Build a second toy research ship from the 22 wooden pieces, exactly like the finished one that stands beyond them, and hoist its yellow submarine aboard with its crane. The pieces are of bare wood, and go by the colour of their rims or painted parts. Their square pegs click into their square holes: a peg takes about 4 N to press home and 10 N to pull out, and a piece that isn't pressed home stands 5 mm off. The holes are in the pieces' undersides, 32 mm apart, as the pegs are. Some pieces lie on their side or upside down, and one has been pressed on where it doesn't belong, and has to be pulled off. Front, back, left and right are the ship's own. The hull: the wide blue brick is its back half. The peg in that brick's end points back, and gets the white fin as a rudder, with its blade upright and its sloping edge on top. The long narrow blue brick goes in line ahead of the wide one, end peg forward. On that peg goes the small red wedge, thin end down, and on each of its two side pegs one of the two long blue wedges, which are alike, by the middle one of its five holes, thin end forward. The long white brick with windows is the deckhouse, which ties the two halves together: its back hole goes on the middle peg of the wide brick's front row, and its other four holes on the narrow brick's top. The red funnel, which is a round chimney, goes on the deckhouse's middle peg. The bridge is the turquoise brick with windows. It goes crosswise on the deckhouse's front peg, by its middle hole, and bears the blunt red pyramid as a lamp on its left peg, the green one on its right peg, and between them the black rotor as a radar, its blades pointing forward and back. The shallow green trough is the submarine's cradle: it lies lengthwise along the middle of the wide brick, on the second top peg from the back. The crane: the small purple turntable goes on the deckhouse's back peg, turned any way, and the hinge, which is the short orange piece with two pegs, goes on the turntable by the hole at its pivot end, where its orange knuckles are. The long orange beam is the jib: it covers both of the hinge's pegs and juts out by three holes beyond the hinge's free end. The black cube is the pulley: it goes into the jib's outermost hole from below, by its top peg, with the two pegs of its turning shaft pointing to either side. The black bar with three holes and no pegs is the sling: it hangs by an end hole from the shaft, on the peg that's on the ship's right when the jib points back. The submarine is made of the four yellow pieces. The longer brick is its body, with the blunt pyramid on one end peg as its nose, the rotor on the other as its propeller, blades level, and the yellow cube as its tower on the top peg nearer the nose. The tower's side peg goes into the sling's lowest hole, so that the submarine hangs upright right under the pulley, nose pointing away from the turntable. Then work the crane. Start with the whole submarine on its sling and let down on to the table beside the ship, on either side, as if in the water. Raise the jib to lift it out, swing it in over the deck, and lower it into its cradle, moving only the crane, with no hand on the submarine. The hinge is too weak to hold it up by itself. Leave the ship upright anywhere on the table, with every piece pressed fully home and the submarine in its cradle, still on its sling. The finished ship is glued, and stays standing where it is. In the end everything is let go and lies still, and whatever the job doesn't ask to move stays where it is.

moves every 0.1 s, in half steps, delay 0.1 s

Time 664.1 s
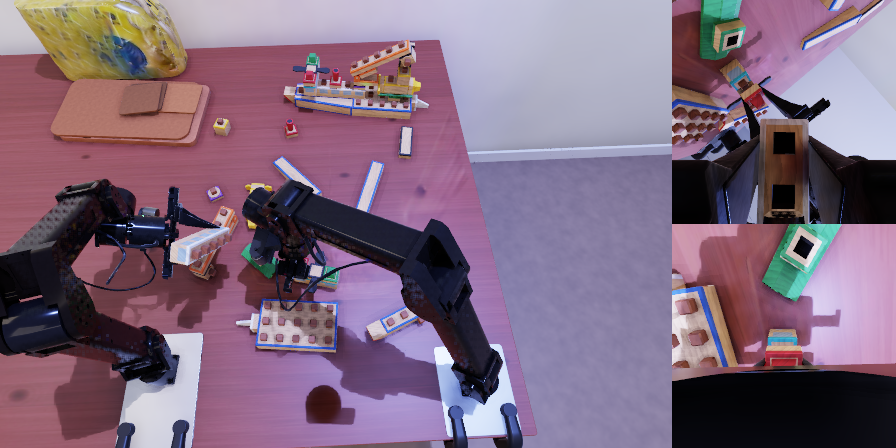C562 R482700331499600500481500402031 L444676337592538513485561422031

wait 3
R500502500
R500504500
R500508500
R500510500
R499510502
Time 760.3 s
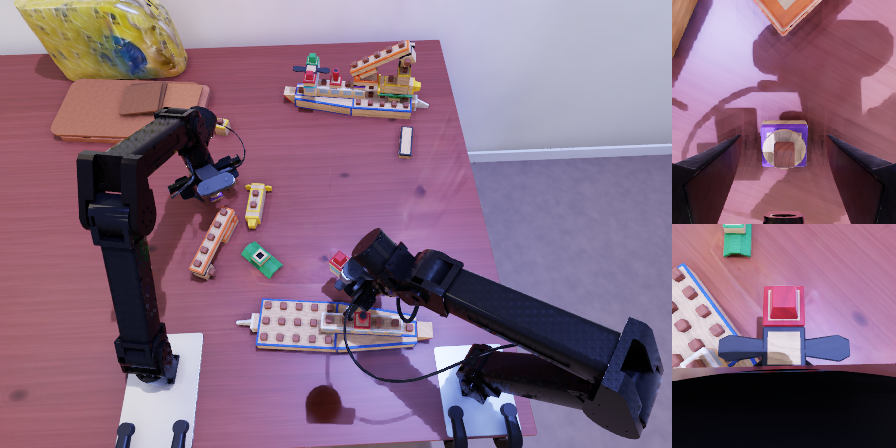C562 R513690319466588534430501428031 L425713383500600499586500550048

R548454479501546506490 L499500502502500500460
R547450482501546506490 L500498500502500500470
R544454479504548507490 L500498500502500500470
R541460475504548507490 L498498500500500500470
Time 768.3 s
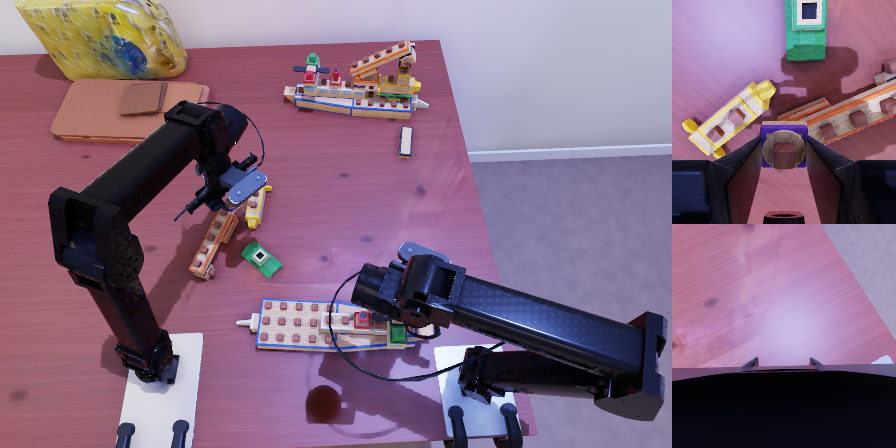C562 R540677315524586544411501546049 L447688358499600498565502576031

R511500534500514502500 L535494466503482495490
R513500534500512502500 L535496466503482495490
R518498545500518502500 L544498456501480498490
R520498553500522502500 L556496443501478498490
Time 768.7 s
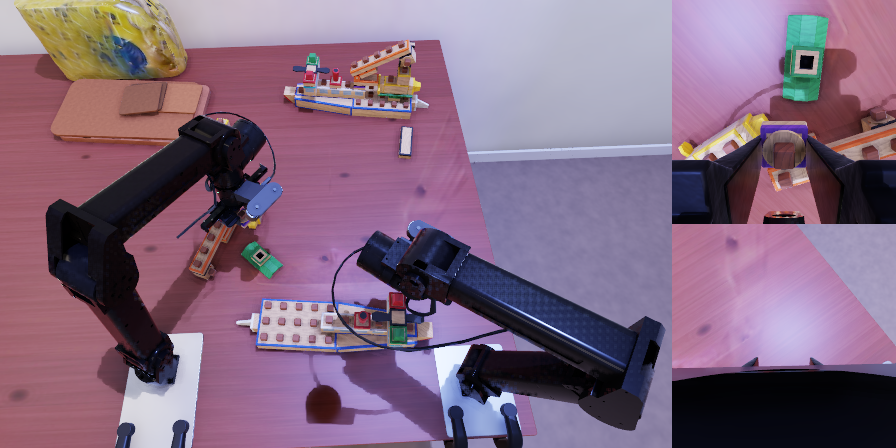C562 R544677322529586541418500557049 L454687349499600499558502582031

R511500534500514502500 L534496464501482496490
R511500534500512502500 L532496465501482496490
R516498546500518502500 L542498454501480496490
R520500555500522502500 L556496443501478496490
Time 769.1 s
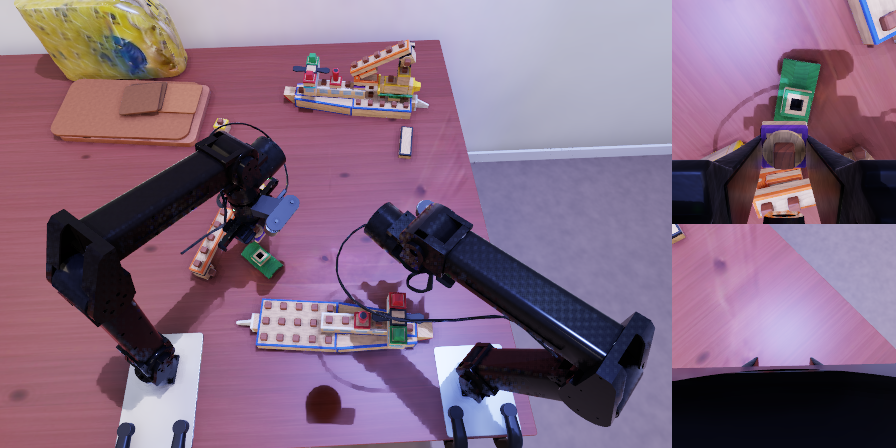C562 R548677330534586537426501567049 L462687340499600498550502587031

R511500536500514502500 L537496466501482496490
R501500514 L536496464501482496490
R497498503 L544498454501480496490
R496500501 L554496443501478496490
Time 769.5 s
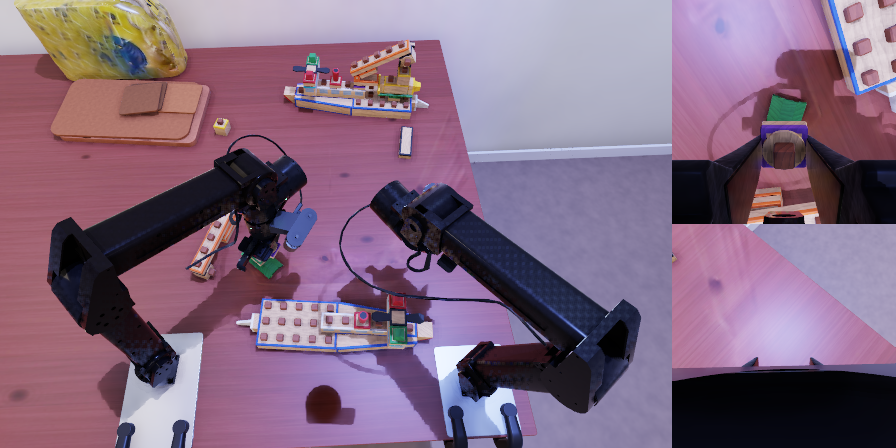C562 R550677335536586535430500571049 L469687332499600499541502591031

R496500501 L534496464501482496490
L536496464501482496490
L544496456501478496490
L556496445501478496490
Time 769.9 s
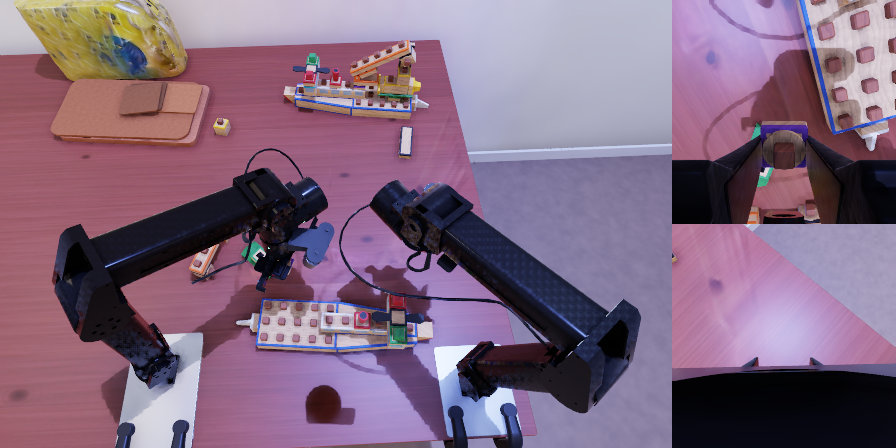C562 R550677335536586535430500571049 L477687323499600499532502595031

L537496466501482496490
L537496466501482496490
L547496457501478496490
L556496445501478496490
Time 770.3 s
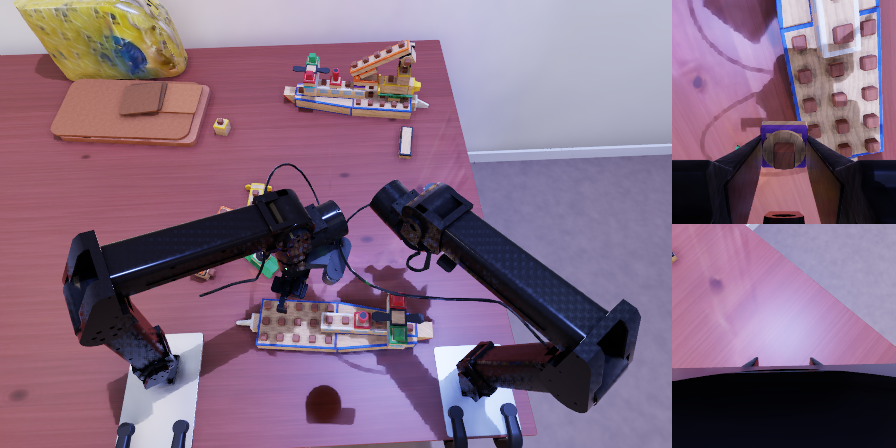C562 R549677335536587535430500571049 L484687314499600499523501597031

L537496466501482496490
L533496469499482496490
L537498468499482496490
L538498464499484496490
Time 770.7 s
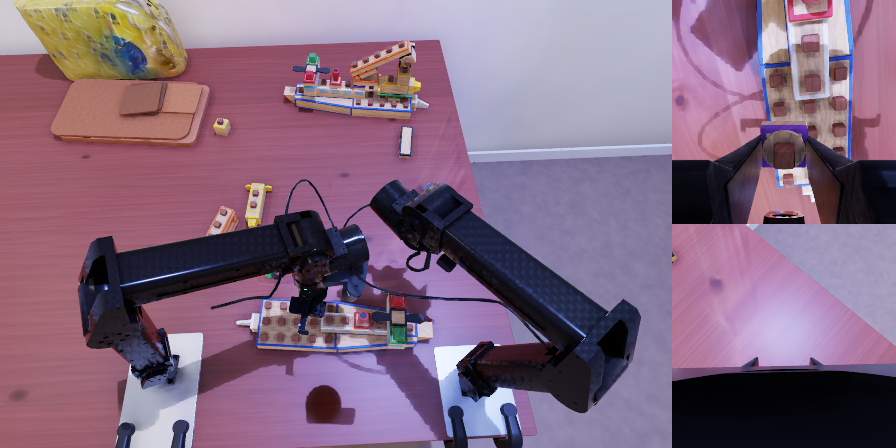C562 R549677335535587535430500571049 L491687306498600499513501599031

L534498471501486496490
L527496477501488496490
L517496487501492496490
L512504497501494496490
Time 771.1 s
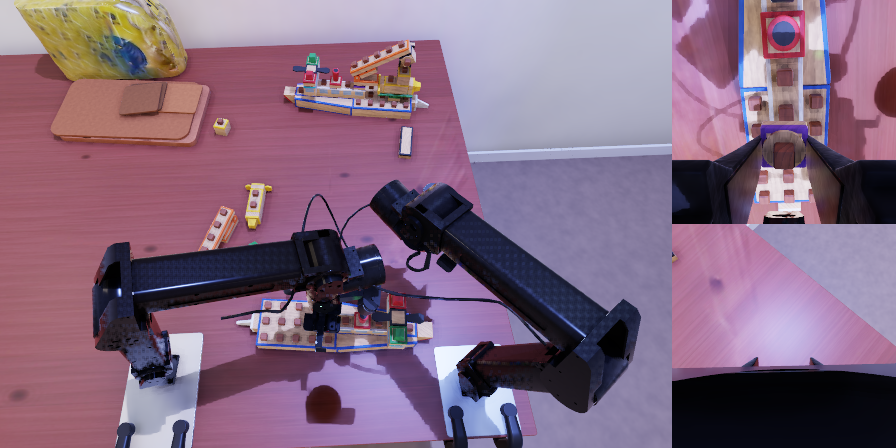C562 R549677335535587535430500571049 L495688302499600499507501600031

L511512501501496496490
L508516500
L508516500501496496490
L510514499501496496490
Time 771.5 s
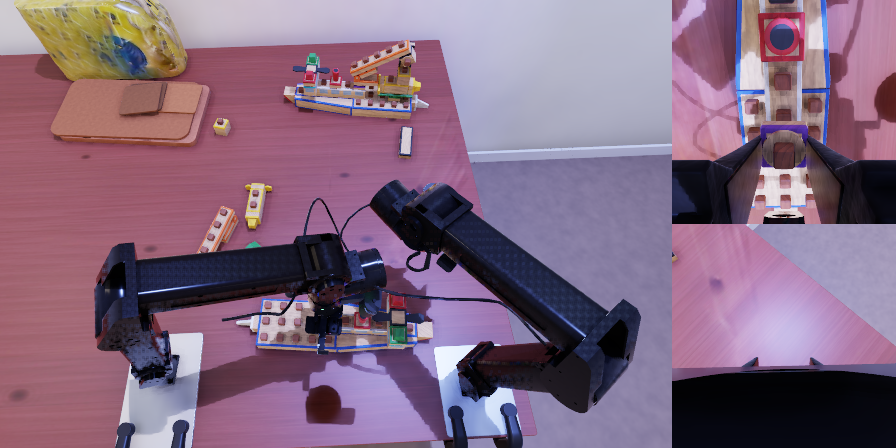C562 R549677335535587535430500571049 L495690301498600499506501600030

L510514499
L508512500
L506506500
L507500502
